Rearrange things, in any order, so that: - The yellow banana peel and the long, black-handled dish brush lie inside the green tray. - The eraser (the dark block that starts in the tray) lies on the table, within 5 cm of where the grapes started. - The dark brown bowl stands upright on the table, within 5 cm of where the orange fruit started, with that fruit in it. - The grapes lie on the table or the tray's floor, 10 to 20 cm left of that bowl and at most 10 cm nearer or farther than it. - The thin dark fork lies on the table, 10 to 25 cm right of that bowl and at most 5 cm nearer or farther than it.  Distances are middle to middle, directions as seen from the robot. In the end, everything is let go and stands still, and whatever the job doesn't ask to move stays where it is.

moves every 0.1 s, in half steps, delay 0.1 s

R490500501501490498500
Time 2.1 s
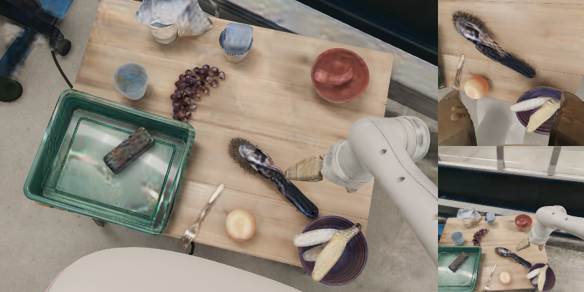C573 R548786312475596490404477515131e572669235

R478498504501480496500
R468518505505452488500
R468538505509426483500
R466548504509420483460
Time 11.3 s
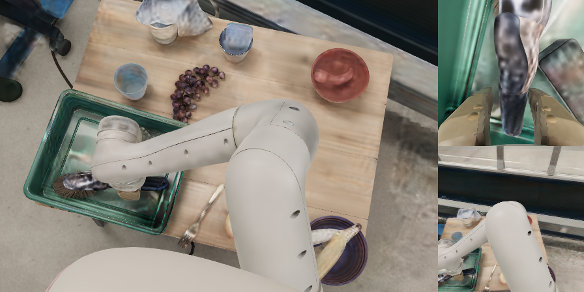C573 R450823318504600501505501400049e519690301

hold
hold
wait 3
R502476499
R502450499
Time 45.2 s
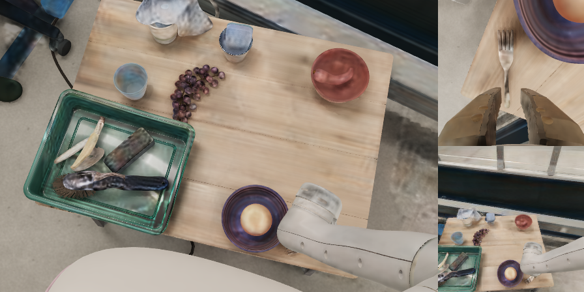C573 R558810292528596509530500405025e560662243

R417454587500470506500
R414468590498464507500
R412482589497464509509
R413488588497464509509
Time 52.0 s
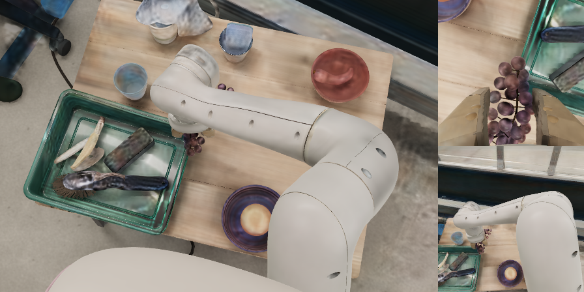C573 R487794343499600504600501503056e538674281

R531508385500482500490
R527542402500482500490
R522574418500484500490
R514602448498490499490
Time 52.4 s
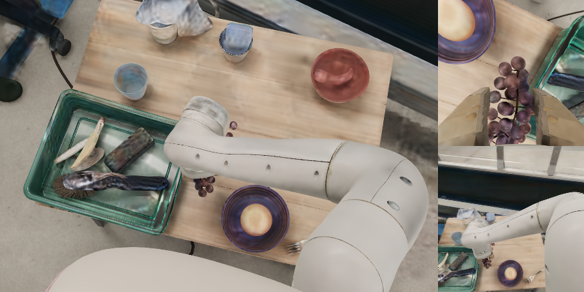C573 R492799322498600505599501516056e544669271

R507616475
R500604487
R501586489
R500552494
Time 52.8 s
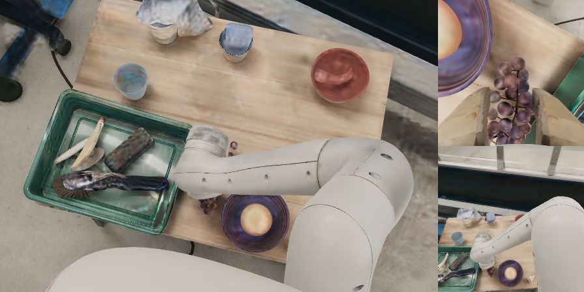C573 R493819318498600505598501518056e543676280

R500528492
R499514496
R501512496
R501508496500498500517
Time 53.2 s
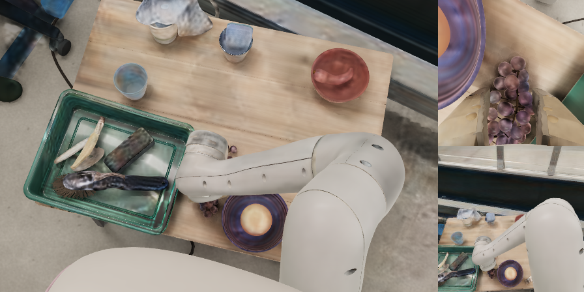C573 R493825318498600504598501518056e542679284

R499504496500498500517
R499502496500500500514
R499502496
R499502498
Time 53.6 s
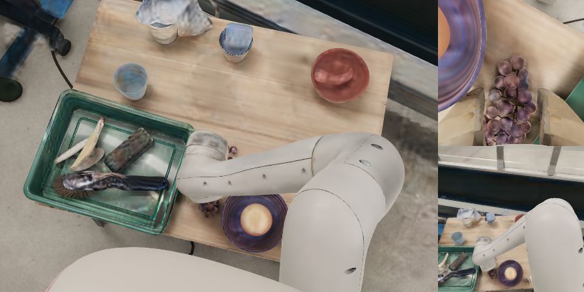C573 R494825318498600504598501519072e542679284

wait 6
R499478498
R499454498
R501416504
R502392506
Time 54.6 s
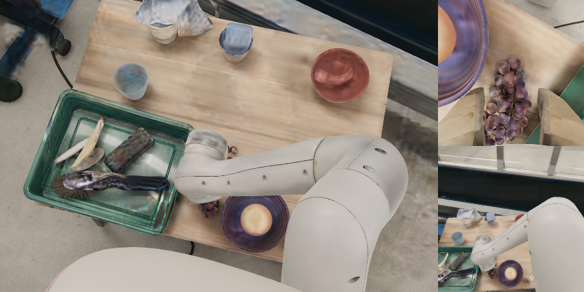C573 R493819316498600503598501520072e543676280

R499378511504504501500
R497374509504508501500
R468390526506530500500
R440408543509552502500
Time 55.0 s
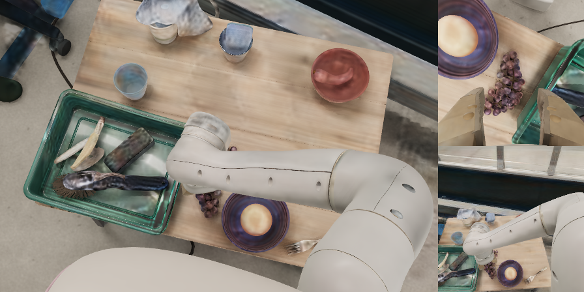C573 R492796318499600504599500512072e544666267

R411460553509556502505
R400502563510556499505
R395530560508554498505
R394534558506556498500
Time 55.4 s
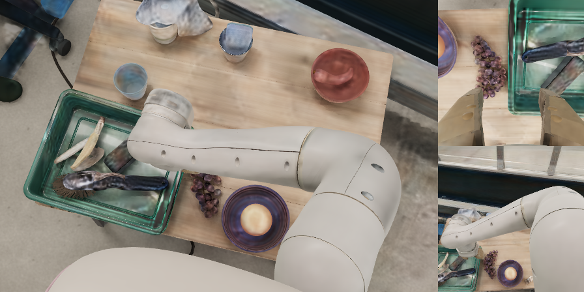C573 R476789328502599511595501469077e534666274

R398540557505556496500
R398546557505556494500
R408556550503546495500
R419562545503534497500
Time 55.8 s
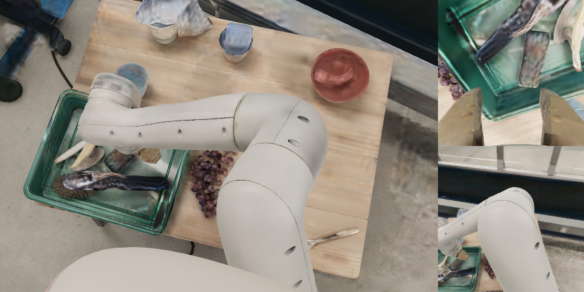C573 R456798339510599513573501432079e516674291

R454558526501516498500
R482552510
R498528507
R501508504
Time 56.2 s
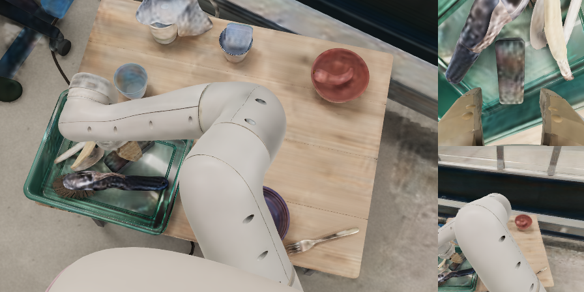C573 R447808343513598513566501425079e504682300

R499498504
hold
hold
hold
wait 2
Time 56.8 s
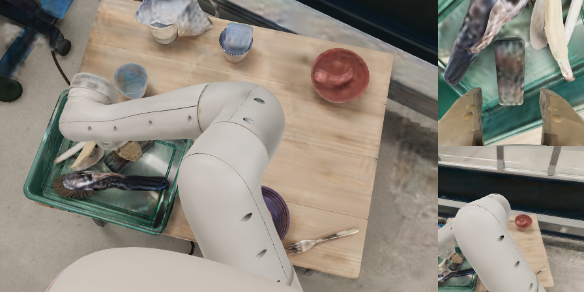C573 R447809343513598513566501424079e504683300

hold
R500514500
R500528500
R501546498
R503558495
R505554494
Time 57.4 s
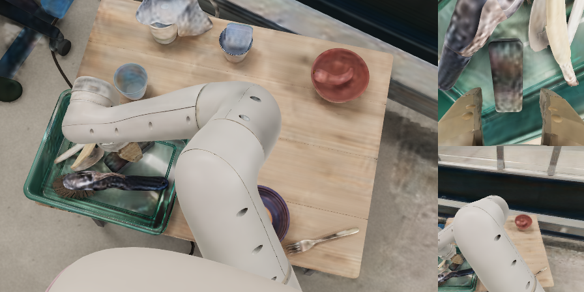C573 R447815344512598513565502424079e502685302

R505546494
R503532497
R503522495
R501510498500500500460
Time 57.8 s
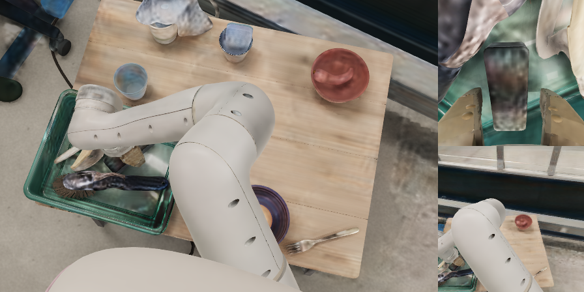C573 R447823343513598513565501424079e500689305

R501504498500500500460
R503502497499500498460
R503502497499500498460
R503502497500500500460
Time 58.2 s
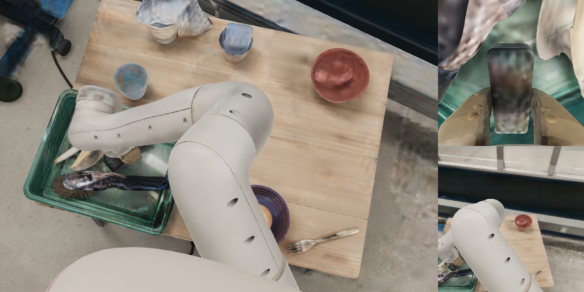C573 R447824343513598513565502424047e500690305

R501502498500500500460
R501490498
R501480498
R500462500
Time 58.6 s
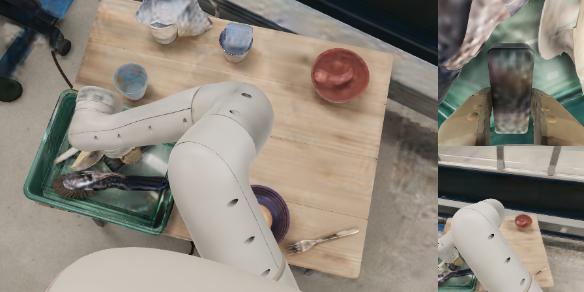C573 R447823343513598513565501424047e500689305

R499450502
R499452504
R497458503
R497474503
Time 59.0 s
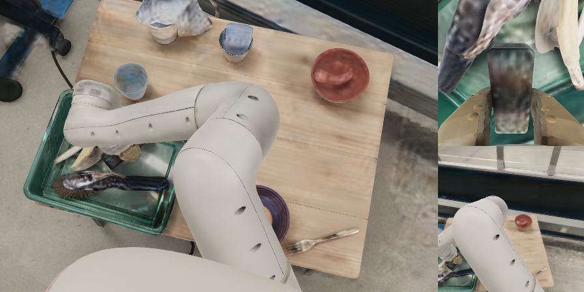C573 R448815342514598513565501424047e502685302

R497488503
R499496502
R499496502
R499496502
R497496503
R497496503
hold
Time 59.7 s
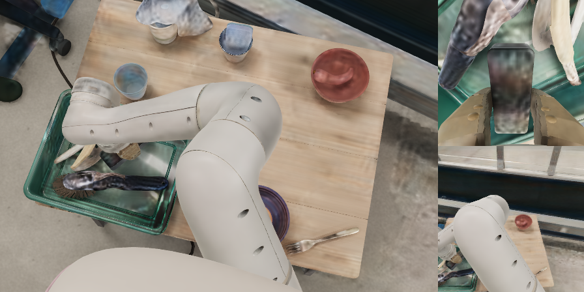C573 R447813343513598513565501424047e503684301

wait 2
R500478500
R502456501
R518432524
R535420542
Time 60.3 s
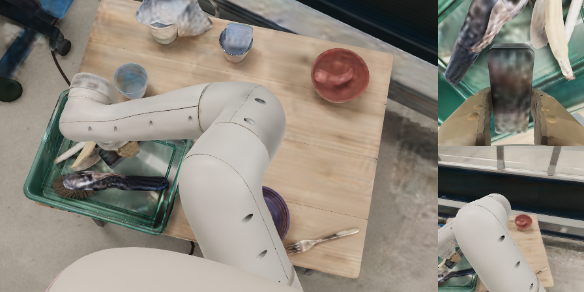C573 R448807343513598512566501425047e505682299

R558428562
R570440575
R578454581
R579460583
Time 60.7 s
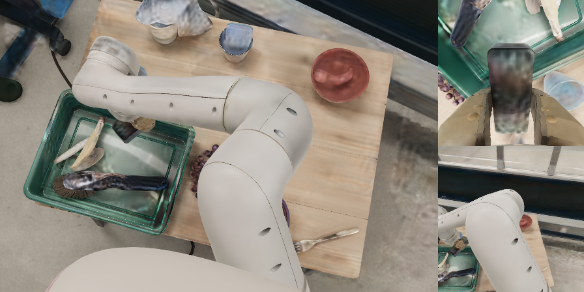C573 R459793356513598513566501425047e512678296

R583470584
R583474584
R578508579
R572542575
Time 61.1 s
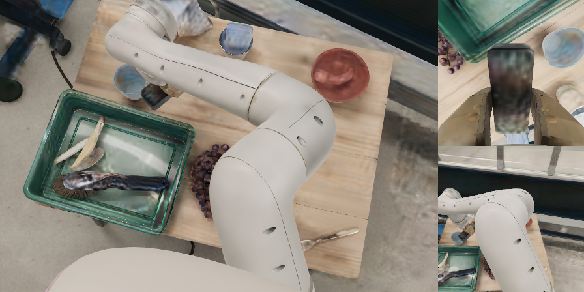C573 R475786373513598513566502425047e518681297

R548586544
R525612520
R509624502
R507624496
